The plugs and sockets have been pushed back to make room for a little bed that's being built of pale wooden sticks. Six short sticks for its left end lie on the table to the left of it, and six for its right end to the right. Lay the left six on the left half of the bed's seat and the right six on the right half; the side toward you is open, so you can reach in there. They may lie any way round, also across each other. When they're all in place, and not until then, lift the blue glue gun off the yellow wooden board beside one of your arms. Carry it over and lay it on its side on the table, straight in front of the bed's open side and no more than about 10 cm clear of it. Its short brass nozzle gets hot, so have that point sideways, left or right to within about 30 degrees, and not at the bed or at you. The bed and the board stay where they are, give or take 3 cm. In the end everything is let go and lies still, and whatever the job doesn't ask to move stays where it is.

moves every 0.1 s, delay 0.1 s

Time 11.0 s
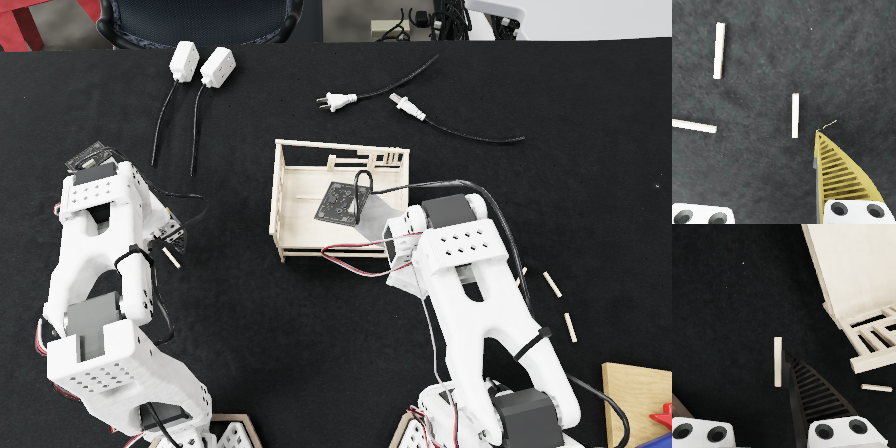C564 R520615296498599510539492592003 L456625303500600499574500568018

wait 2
R489495505502495501499 L499508500
R478491509503490501499 L498515501499501500500
R476491526502485500499 L499516499
R479494540502482499499 L499513498
R490501544503484498499 L500510498
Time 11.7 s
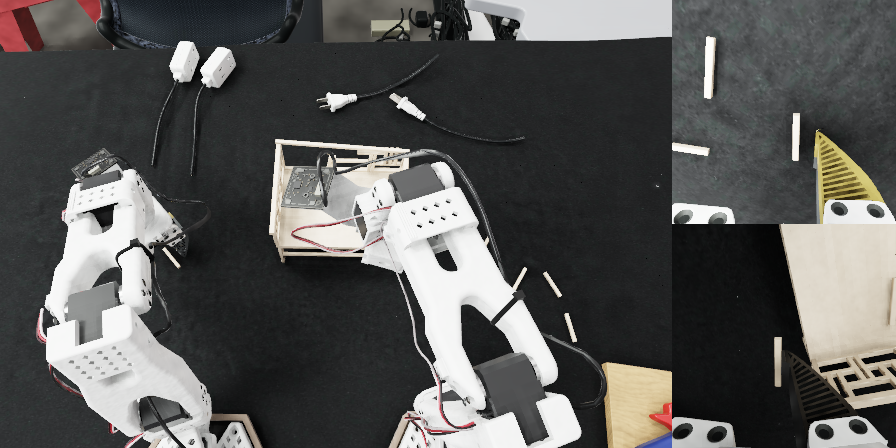C564 R511612306496599513519488598003 L455631304500600500574500567018

R499507543502487498499 L501507499
R503511530501493498499 L501505498499500500481
R504511519501497499499 L501505497498500499481
R503506509501499500514 L501504496497500499490
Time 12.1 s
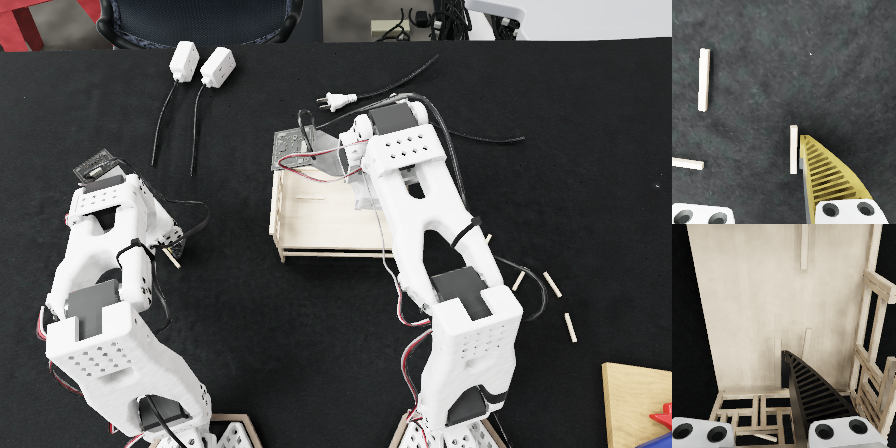C564 R509615318496599513503487599003 L454631305499600502574499567003

R503501504501501500510 L501503496
R501493489499511502507 L503496495
R499487476498520503500 L503490495497499499500
R497486457497534505500 L512480494500494500498
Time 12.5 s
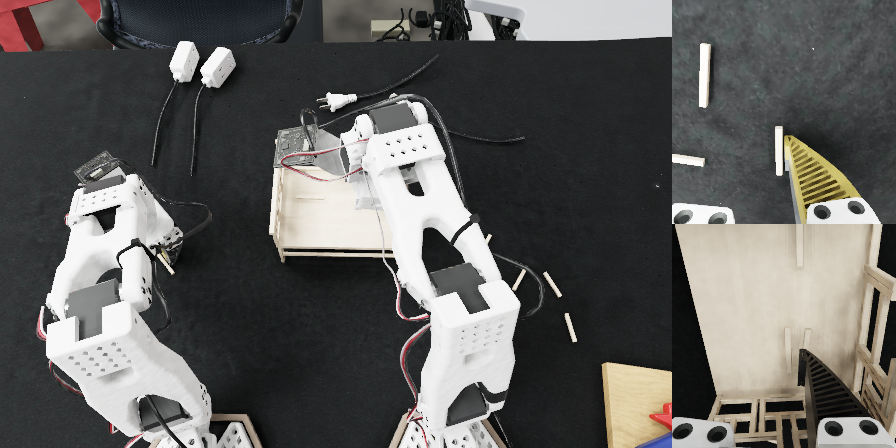C564 R510614315496599513517488598012 L455631303501600497574501567003

R495491443495545506500 L520472494503490501498
R511499452495548505500 L530476491504487501498
R526504466496550503500 L536482488504484500498
R544510485496553502505 L536485488505482499498
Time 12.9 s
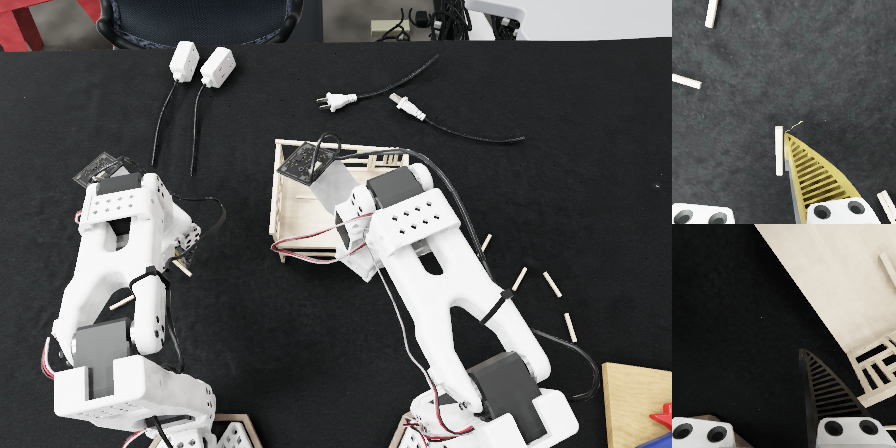C564 R513612295497600506576498565012 L465622300500600502559498581003

R555514501498553501505 L534487490505482498498
R555517513497554501506 L532489493504484497498
R550518518496554501500 L530490495503486497498
R541518523496548501500 L526491497502489497498
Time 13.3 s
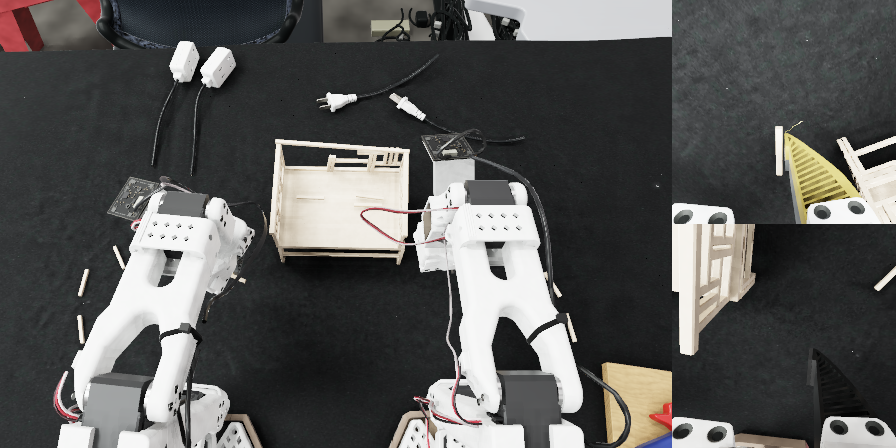C564 R534619298500600503600500494018 L478618297501600506536494593003

R533516525498543501500 L523491498502491497498
R523515519499531501500 L517492499502494498498
R516514512499520500500 L513494499501496498498
R508508506500510500500 L507495499
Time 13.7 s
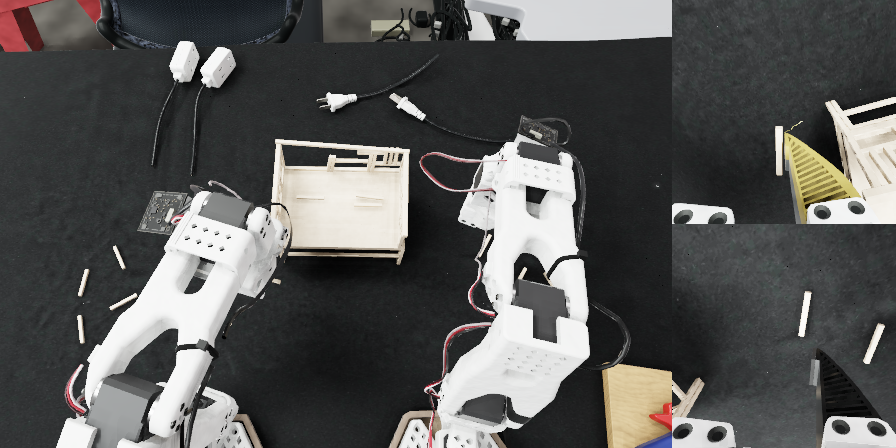C564 R544625306500600499587500451019 L485616297503600508526491596003

R504503502501504500500 L503497499
R503500500 L502498499
R502500500 L502498499
R502500500 L502498500
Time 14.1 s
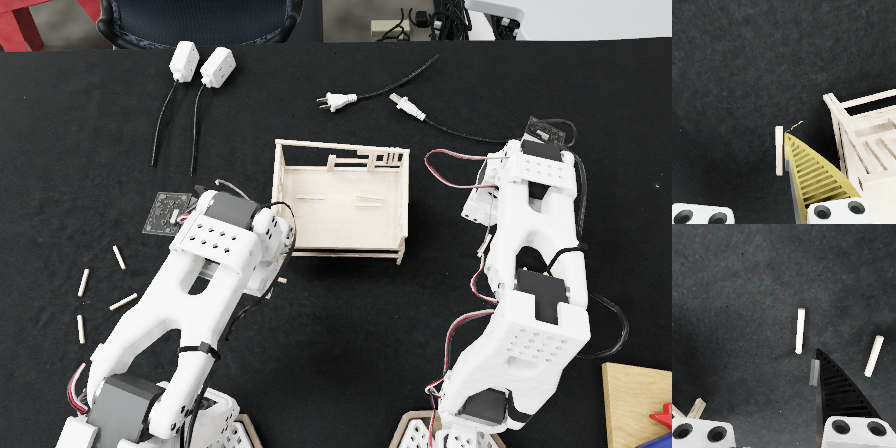C564 R544625307500600499586500449019 L485616296503600508526491596003

R502500500 L502498500
L501498500
hold
hold
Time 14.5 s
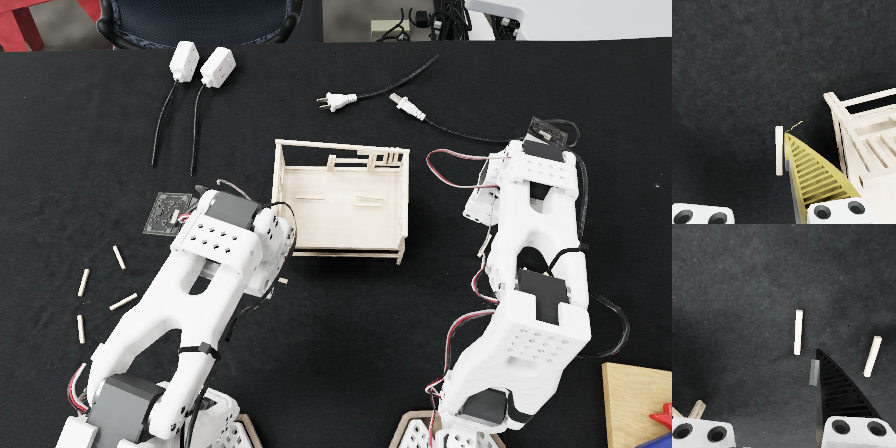C564 R545625307500600500585500448019 L486616296503600508526491596003

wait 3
R502507499499500500500 L511497504502495498498
R503515498 L521493509504490495498
R502517496 L522494527504488495498
R500515496 L518495542503487496498
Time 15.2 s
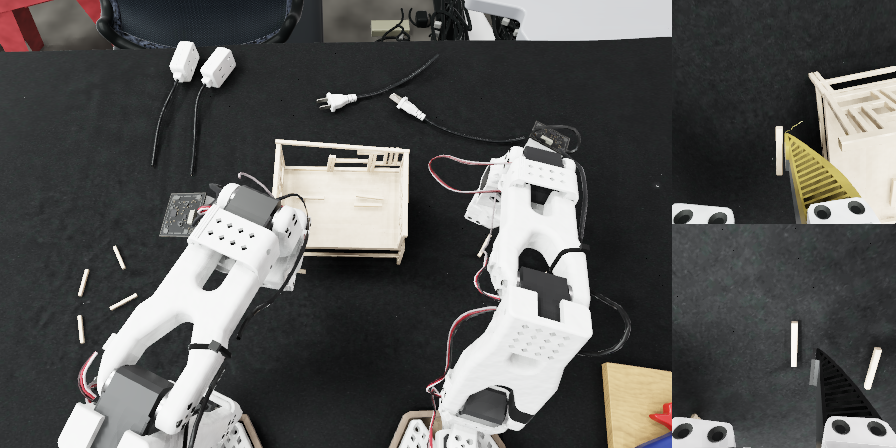C564 R546629307500600501584500446019 L492614302506599513514486598003

R499510498 L506499545504490497498
R499508498 L495501542504493499498
R500505498498499501481 L491506529503495500498
R500504499498499500481 L494509518502498500498
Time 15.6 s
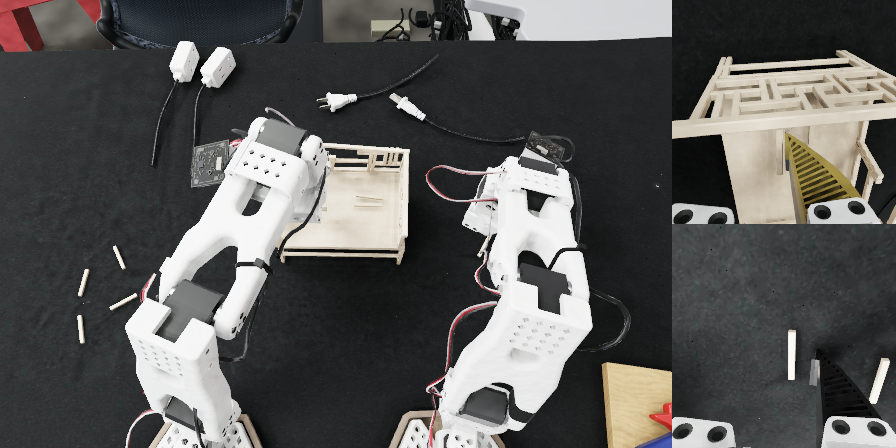C564 R546631307500600501584500446010 L494614317507598517502482598003

R499503498498499501490 L496507508501499500514
R499502498 L497502504501499500509
R496492497499495500500 L500493490499498499507
R494480496499492500500 L502487476498495499500
